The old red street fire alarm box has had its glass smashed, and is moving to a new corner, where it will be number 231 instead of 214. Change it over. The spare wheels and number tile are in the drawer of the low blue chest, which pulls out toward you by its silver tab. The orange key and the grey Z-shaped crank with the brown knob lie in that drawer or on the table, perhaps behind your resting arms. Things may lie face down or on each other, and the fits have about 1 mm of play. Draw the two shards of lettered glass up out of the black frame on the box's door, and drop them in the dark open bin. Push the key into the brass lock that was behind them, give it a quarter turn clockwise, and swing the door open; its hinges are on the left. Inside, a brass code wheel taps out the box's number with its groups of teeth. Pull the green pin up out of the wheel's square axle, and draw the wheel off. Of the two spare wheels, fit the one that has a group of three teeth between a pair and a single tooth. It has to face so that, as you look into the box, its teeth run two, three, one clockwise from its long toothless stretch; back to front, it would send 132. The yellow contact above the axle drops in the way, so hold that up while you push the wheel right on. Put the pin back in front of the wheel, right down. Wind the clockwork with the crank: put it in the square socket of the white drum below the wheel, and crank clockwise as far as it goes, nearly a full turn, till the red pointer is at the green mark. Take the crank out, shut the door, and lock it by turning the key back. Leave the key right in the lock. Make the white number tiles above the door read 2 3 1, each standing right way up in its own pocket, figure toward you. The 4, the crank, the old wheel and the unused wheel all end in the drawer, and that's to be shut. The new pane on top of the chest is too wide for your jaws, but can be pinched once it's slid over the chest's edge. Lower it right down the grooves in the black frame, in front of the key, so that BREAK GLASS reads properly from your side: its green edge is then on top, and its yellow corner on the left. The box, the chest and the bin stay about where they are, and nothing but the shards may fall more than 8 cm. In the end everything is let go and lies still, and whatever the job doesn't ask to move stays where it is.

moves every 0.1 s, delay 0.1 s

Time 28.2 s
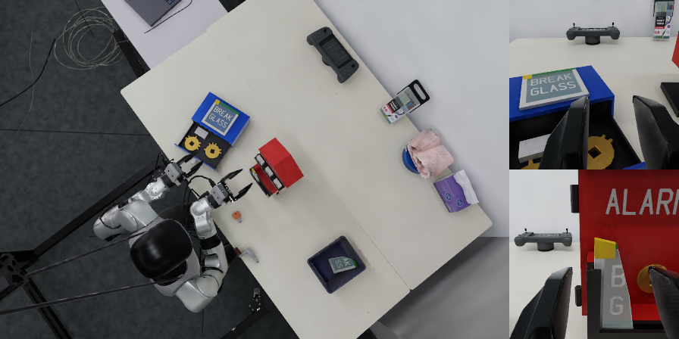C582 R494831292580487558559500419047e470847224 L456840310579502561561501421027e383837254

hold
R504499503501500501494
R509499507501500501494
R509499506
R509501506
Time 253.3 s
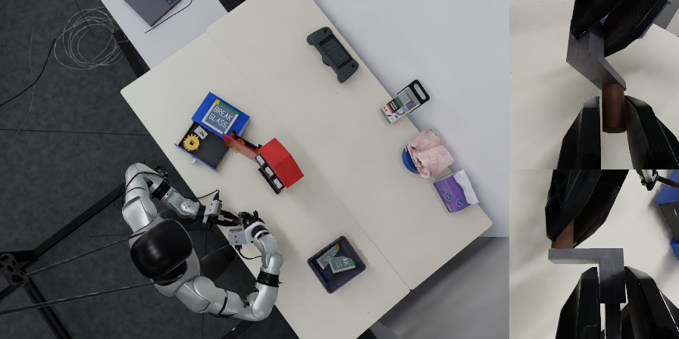C582 R489853263455575549487440579015e503822196 L486860257595516473479468408014e408837294

L499500499
hold
hold
R501500500500501500514
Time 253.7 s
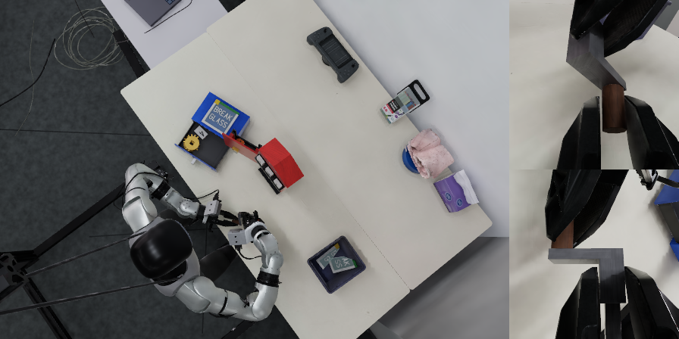C582 R489853263455575550487440579015e503822196 L486860257595515473479468407014e408837294

R501500500500501500510
R500500500501500500507
L500502502
L501500502
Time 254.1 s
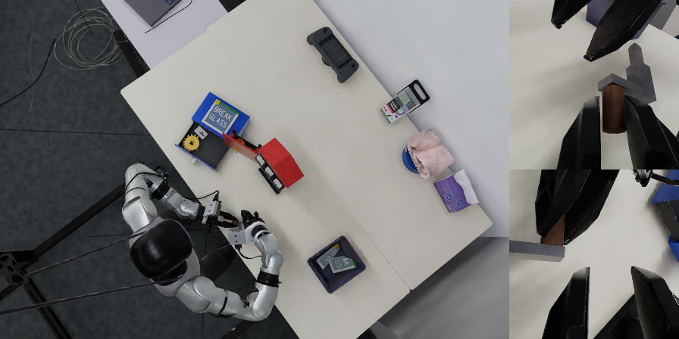C582 R489852264455574551487439578024e503822196 L486859256595515472477468408014e408837294

R501501498 L501500502
hold
hold
R503496497
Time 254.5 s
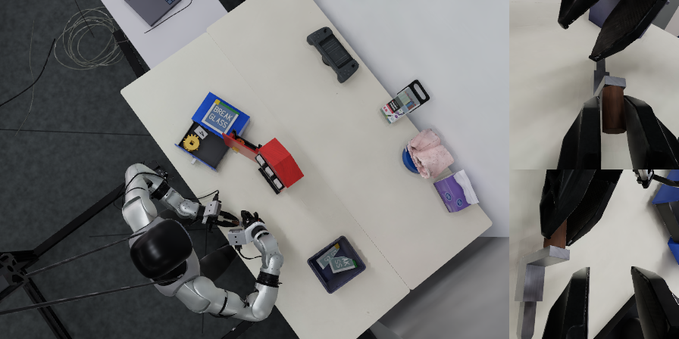C582 R489852263455574550487439578024e503821195 L486860256595515472478468408013e408837294

R506492494
R506488492
R505485493
R506485493
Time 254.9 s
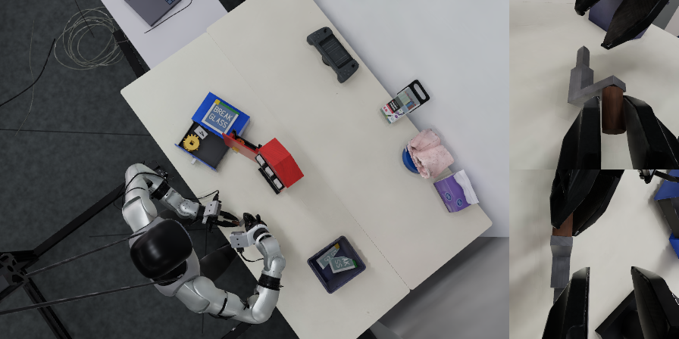C582 R492850260456575550487440579024e503819194 L486860256595515472478468408013e408837294

R506485493
R504489496
R501494499
R499497501
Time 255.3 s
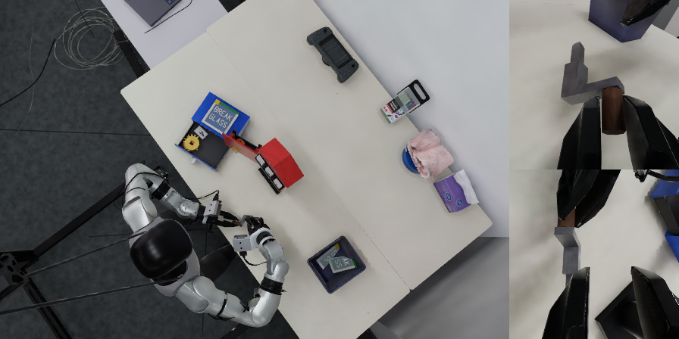C582 R493847259456575550486439578024e503817192 L486859257595515473478468408013e408837294

R500497501
R500497501
R500497501
hold
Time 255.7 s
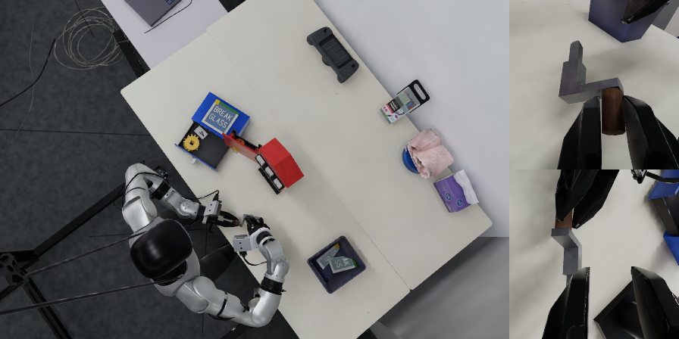C582 R493846259456574550487439578024e503817192 L486859257595515473478468408013e408837294

hold
hold
hold
hold
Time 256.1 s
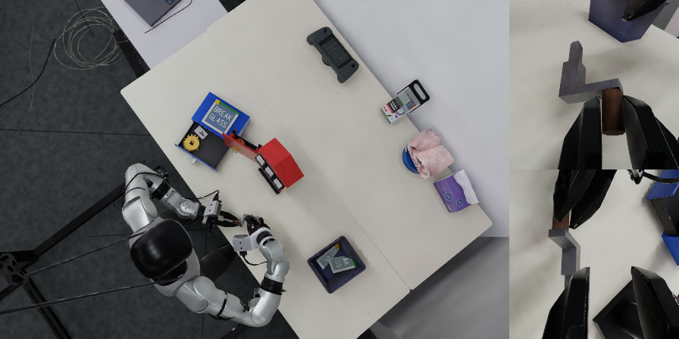C582 R493846259455574550487439578024e503817192 L486859257595515473478468408013e408837294

hold
hold
hold
hold
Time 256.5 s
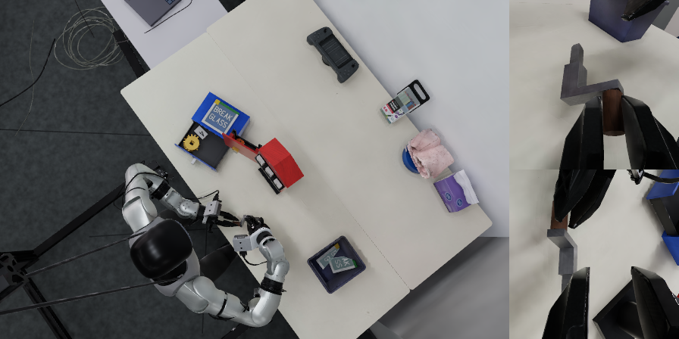C582 R493846259455574550487439578024e503817192 L486859257595515473478468408001e408837294

hold
hold
hold
hold
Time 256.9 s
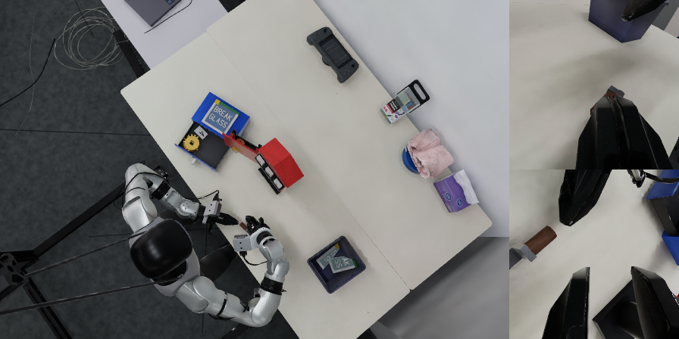C582 R493846259455574550487439578024e503817192 L486859257595515473478468408000e408837294

hold
hold
L499502502498507502528
L498504505497514504528
R510503493501506502500 L498507507496517506518
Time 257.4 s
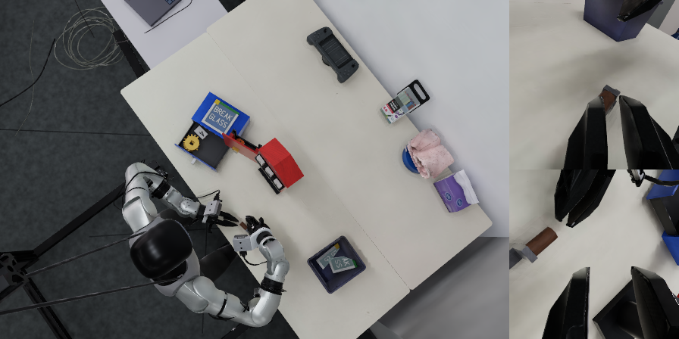C582 R493846259455574550487439578024e503817191 L486859257592516464471467410024e409835296

R519506487502512505500 L498508506495517507500
R526508482504517507500 L498509505495516508500
R527506483506518508500 L499510506496516508500
R529506482506518508500 L501510505496517508500
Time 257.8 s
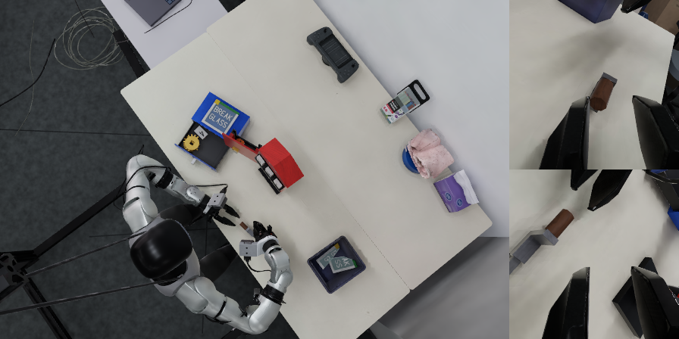C582 R501849253461570560507437578024e501817186 L485861258580519444455459421026e412831300

R529505483506518508500 L502511505496516508500
R519503489504512505500 L502508505498510506500
R517503489504511504500 L501507504498508505500
R517503489504510504500 L501505503497509505500
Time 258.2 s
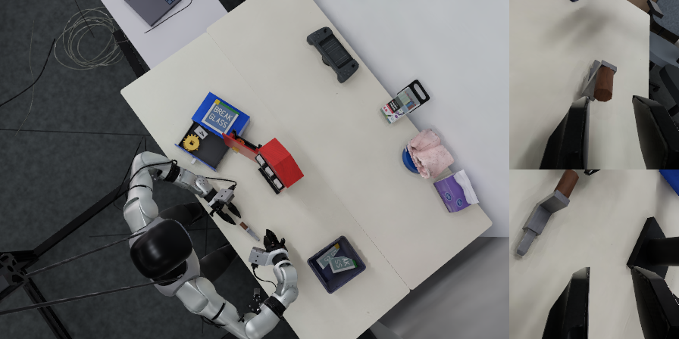C582 R509851248467564570524434571024e498817182 L485864258568522430445453431026e416829302

R518504487503511505500 L502505503497509505500
R513502492502508504500 L501505503498506504500
R509503493502507503500 L501503504500502503500
R508503493502506503500 L501502504
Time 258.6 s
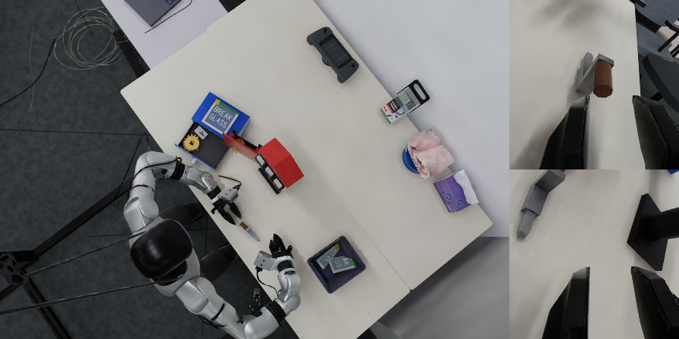C582 R515852245472560575535434566024e497817181 L485865258561523424441449438026e419829302

R508503493501505503500 L502500503
R508502494501505502500 L502500503
R506503495501504502500 L502500503
R505503495501504502500 L502500503
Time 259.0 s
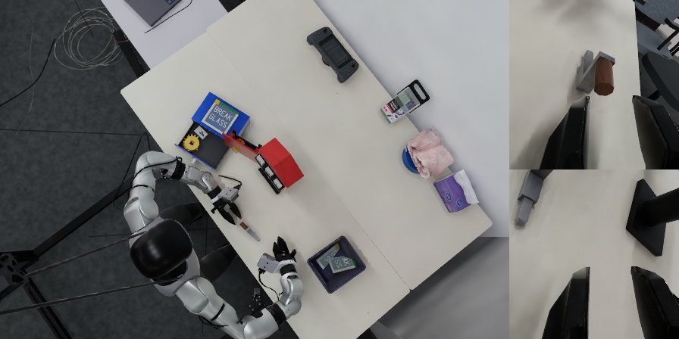C582 R517853243475559577540434564024e497817180 L485865258561523424441449438026e420829302

R506503495502504503500 L501500503
R503503496501503503500 L501500502
R501502498
R498502499
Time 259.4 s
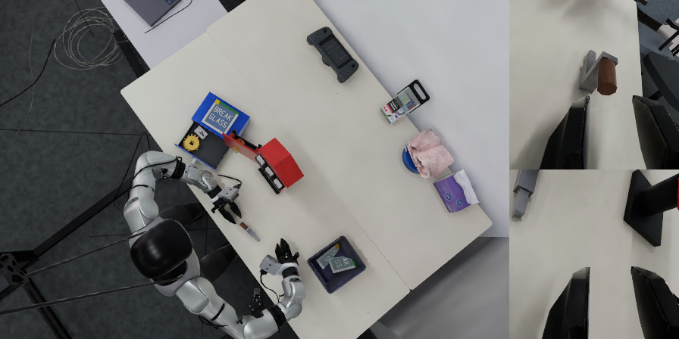C582 R520853242478557579544434561024e497818180 L485865259561524424442449437026e419829302

R498502499
R498502499
R498502499
R499502498
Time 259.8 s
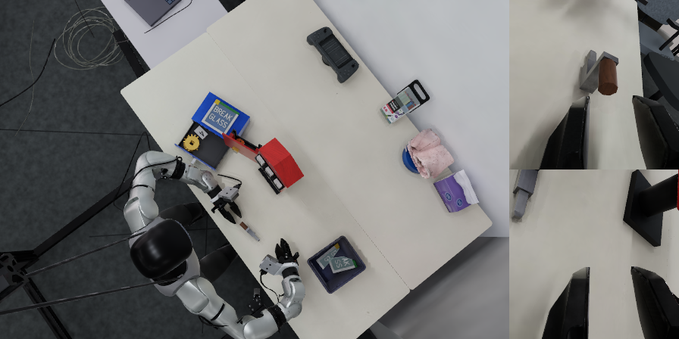C582 R519853242477557579545434561024e497818180 L485865259561524424442449437026e420829302

R499502499
hold
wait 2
L505498497499501499500
L509497495
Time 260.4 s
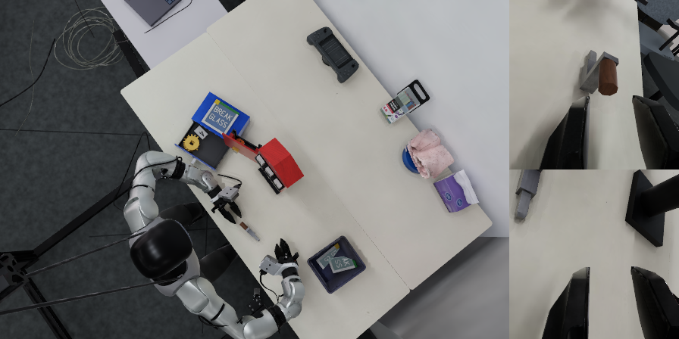C582 R519854242477557579545435561024e497818180 L486865258561523424441449437026e420829302

L507498496
L506501495
L505502494
L506502493
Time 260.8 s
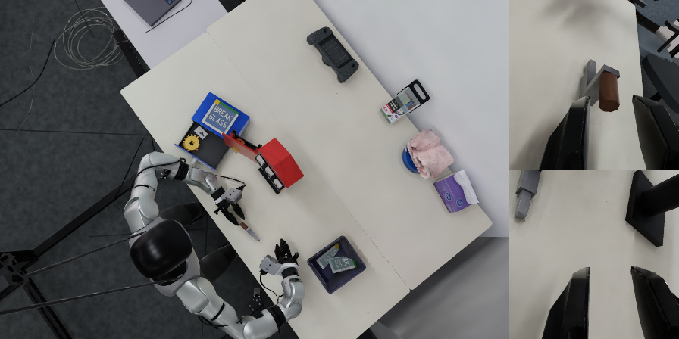C582 R519854242477557579545435561024e497818180 L489864256561522424441449438026e422830302

L503502496
L502503496
L503503495
L504503493
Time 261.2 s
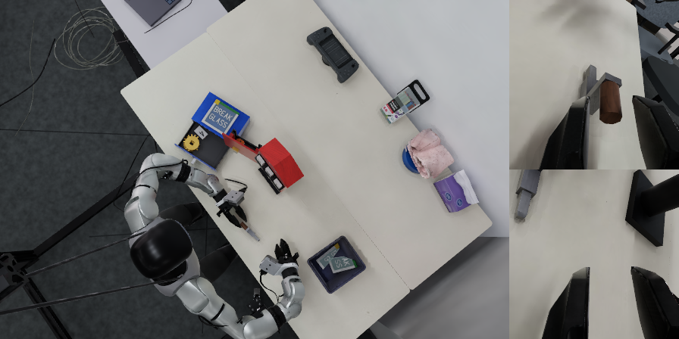C582 R519854242477557579545435561024e497818180 L491864255561522424441449438026e424831301

L503504494
L500504496
L499503498
L498502499
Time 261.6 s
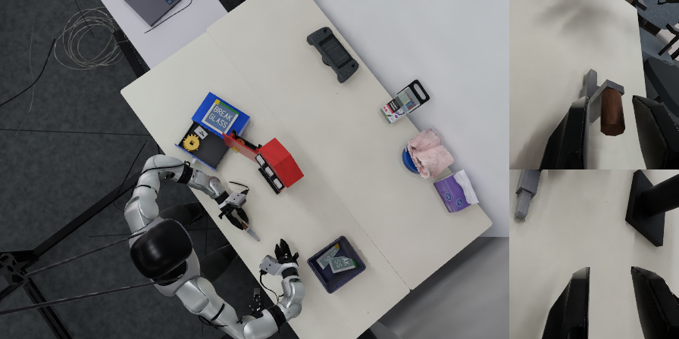C582 R519854242477557579545435561024e497818180 L492865254561522424441449438026e425832300

L498502498
L498502498
L498502498
L499501498
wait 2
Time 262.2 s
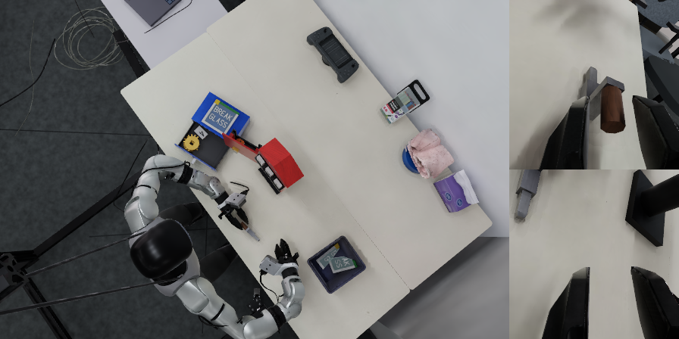C582 R519854242477557579545435561024e497818180 L491865253561522424441449438026e425832300

L500500500500501500473
L500500500500501500473
L500500500500500500487
L500500500500500500487
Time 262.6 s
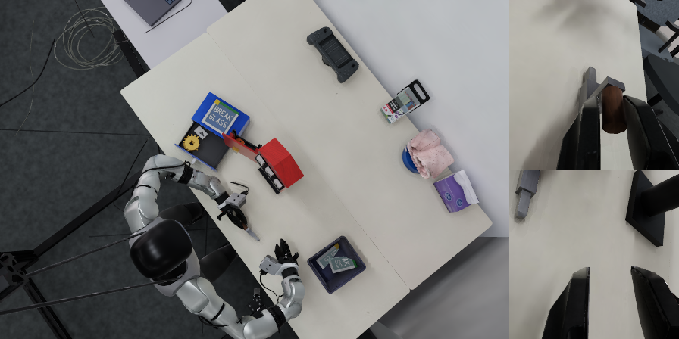C582 R519854241477558579545435561024e497818180 L491865253560522423440449438014e425831300

L500500500500500500487
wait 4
L500490500
L500480500
L500471500
L501468499
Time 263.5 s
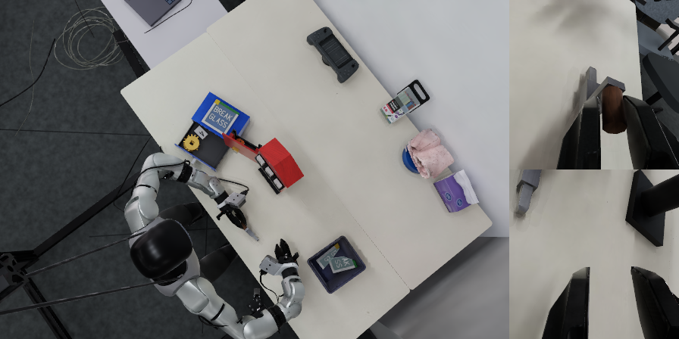C582 R519854241477557579545435561024e497818180 L491861254560524423440449438014e425829302

L501468499
L501469499
L502468500
L502468500
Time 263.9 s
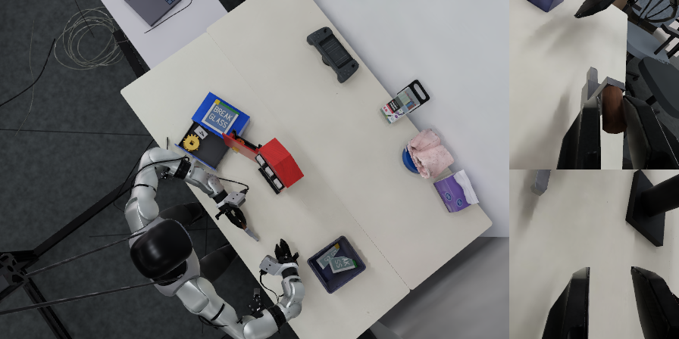C582 R519854242477557579545435561024e497818180 L491851253560524423440449438014e424824305

L502478500
L501489500
L502495501
L502496501
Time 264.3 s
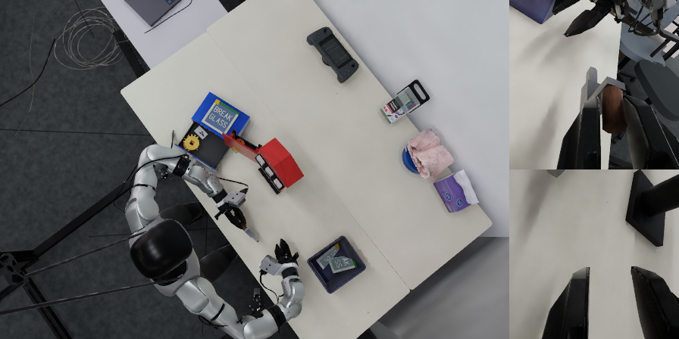C582 R519854241477557579545435561024e497818180 L491846253559523423440449438014e424821306

L502496502
L502496502
L502497501
L501498501
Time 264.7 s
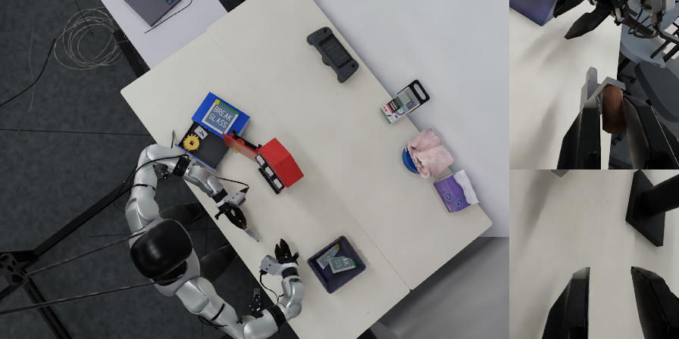C582 R519854241477557579545435561024e497818180 L491846253560523423440449438014e424821306

hold
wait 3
L503499506500492500490
L505497513500484500490
L506496516500480500490
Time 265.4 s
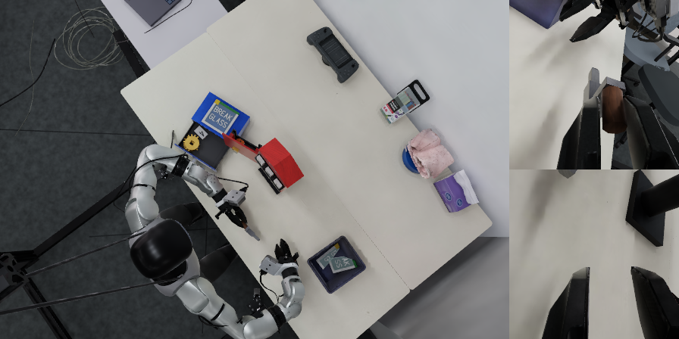C582 R519854241477558579545435561024e497818180 L492846256567524429446449433014e422821306

L506495516500479499490
L506495516499479499490
L506495517499478499490
L507494518500478499490
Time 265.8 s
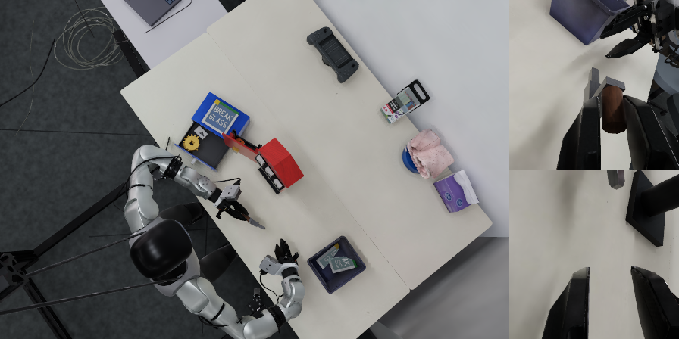C582 R519854241477558579545435561024e497818180 L494844262583524449466449421014e417822306

L506495518500478499490
L506495518500478499490
L505495517500479499490
L505495517501479499490
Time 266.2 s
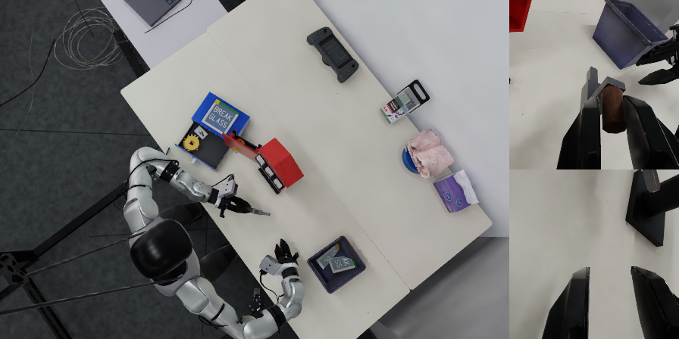C582 R519854241477558579545435561024e497818180 L497843269594524474489449415014e416825304

L505495518501478499490
L505495518501478499490
L504496518501478499490e506519488
L504496518501478499490e508520487
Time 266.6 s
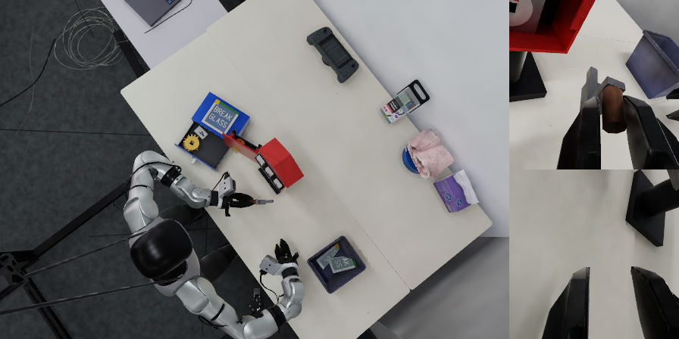C582 R519854241477558579545435561024e497818180 L499842275597524500512449415014e418830301

L504496519502478499490
L504496518502480499490
L502498517502482500490
L502497514502485500490
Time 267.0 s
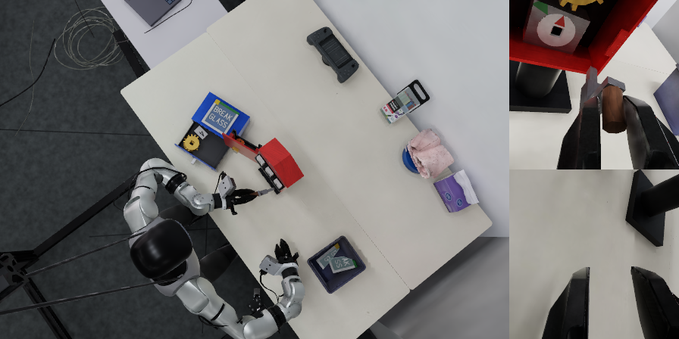C582 R519854241477558579545435561024e497818180 L500840281594524524533449420014e422835297

L501498508502491499490
L501498506502493499490
L501498507501492499490
L502498507501490500490
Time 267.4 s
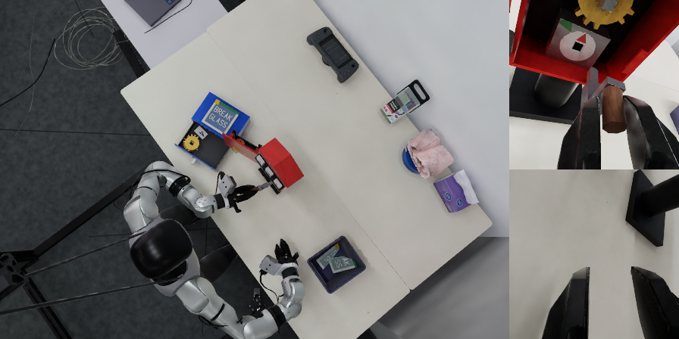C582 R519854241477558579545435561024e497818180 L501840284591523535542450424014e425837295

L502498508501489500490
L501498506502492499490
L500499503502496499490
hold
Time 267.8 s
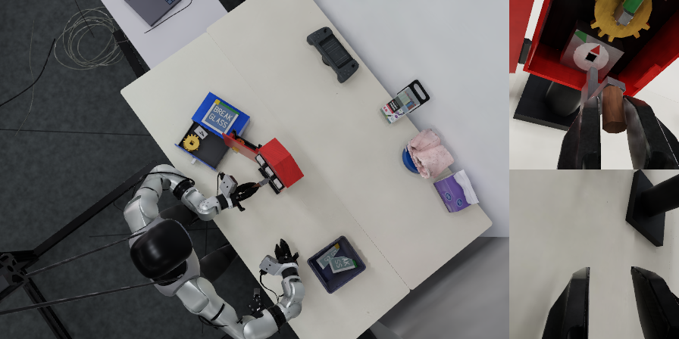C582 R519854241477558579545435561024e497818180 L502839287587523544549450429014e428838294

hold
L500500498
L500500498
L500501498
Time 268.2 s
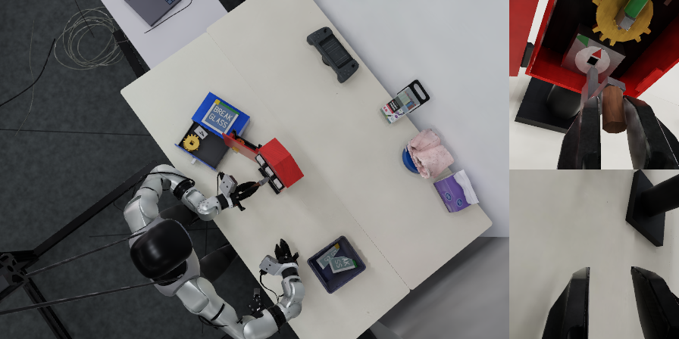C582 R519854241477558579545435561024e497818180 L502839287587522545549450429014e428838293

L500501498
L499502498
L499501499
hold
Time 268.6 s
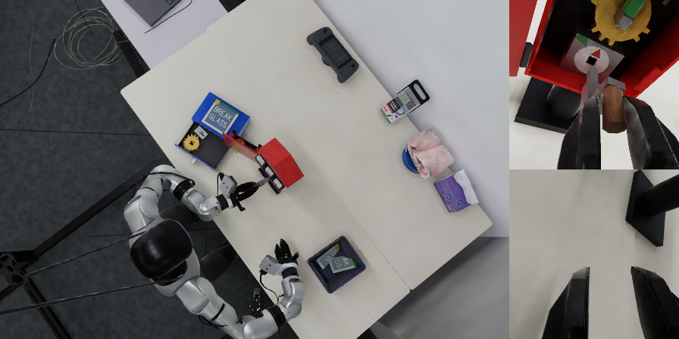C582 R519854241477558579545435561024e497818180 L501839286587522545549451428014e428838293

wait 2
L502499501
L504499503499500501490
L506499505499499502490
L506498506
L504499505
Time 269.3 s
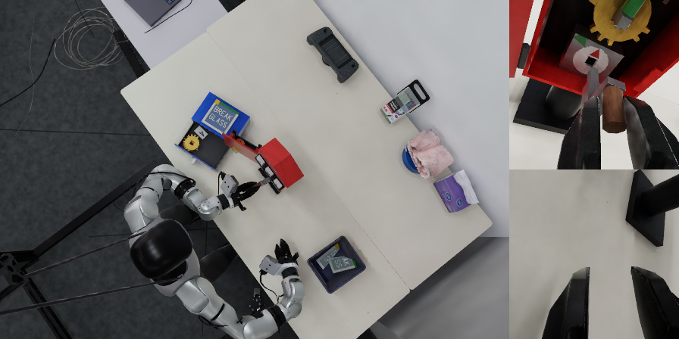C582 R519854241477558579545435561024e497818180 L503839287587523544550451429014e429838294

L502500503
L501499502
L501499501
L501498501
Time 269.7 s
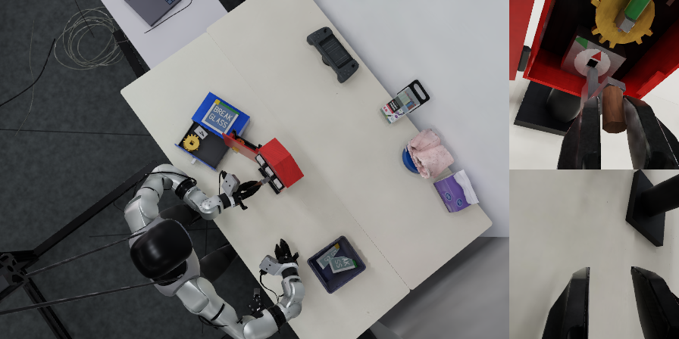C582 R519854241477558579545435561024e497818180 L503839287586524545550451429014e429838294

L501498501
hold
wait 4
L500500501500499500490
L501500501
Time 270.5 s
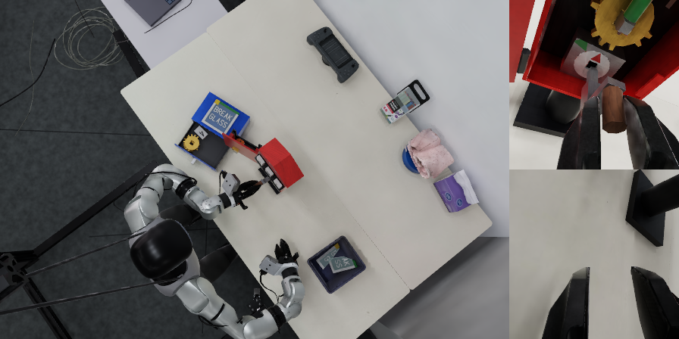C582 R519854241477558579545435561024e497818180 L503839288586524545551451429014e429837294

L502500502
L502500502
L502500502
L502500501
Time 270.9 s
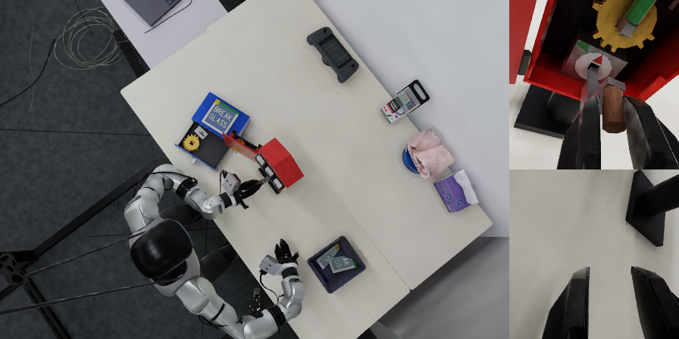C582 R519854241477558579545435561024e497818180 L504839288586524546551451430013e430837294

L502500501
L502500501
L503500501
L504500503
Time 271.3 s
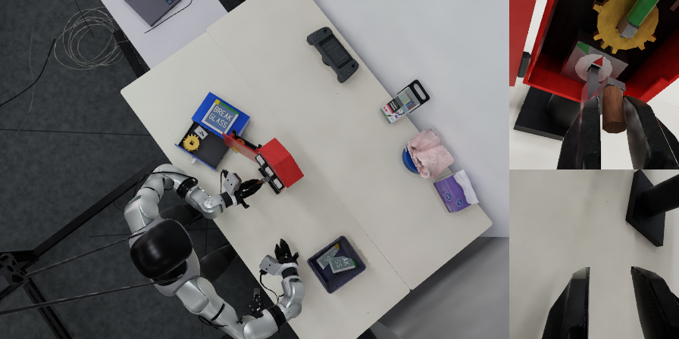C582 R519854241477558579545435561024e497818180 L505839289586524546551451430013e430837294

L505500504e501503497
L505500504e501503496
L504500504
L503500503
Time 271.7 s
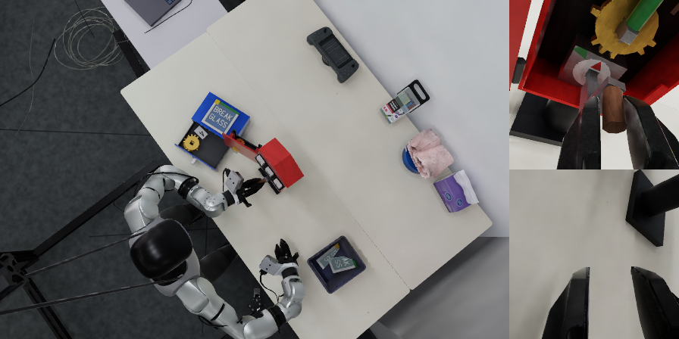C582 R519854241477558579545435561024e497818180 L506839290586524546551451430013e431838293

L503501503
L503500502
L503500501
L502500501
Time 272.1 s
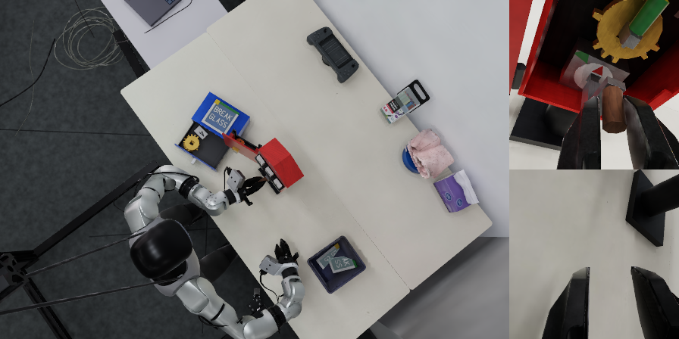C582 R519854241477558579545435561024e497818180 L507839291586524546551451430013e431838293

hold
hold
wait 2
L502501497
L504501495
